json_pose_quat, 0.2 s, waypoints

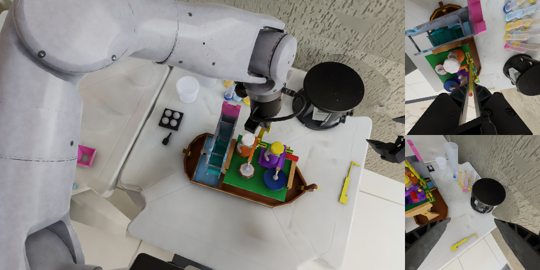R 498 -302 290, 45 42 -79, 81 -56 16, 82. L 425 -46 268, -7 -26 -96, 96 -27 0, 6. Camera 100 12 897, 37 13 -92, 34 -94 0
{"right": {"position": [0.498, -0.302, 0.290], "rotation": [0.079, -0.825, -0.461, -0.317], "gripper": 0.082}, "left": {"position": [0.425, -0.046, 0.268], "rotation": [0.083, 0.789, 0.600, -0.105], "gripper": 0.006}}

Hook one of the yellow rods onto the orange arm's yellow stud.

{"right": {"position": [0.499, -0.302, 0.290], "rotation": [0.079, -0.825, -0.461, -0.316], "gripper": 0.083}, "left": {"position": [0.425, -0.045, 0.266], "rotation": [0.074, 0.814, 0.566, -0.106], "gripper": 0.000}}
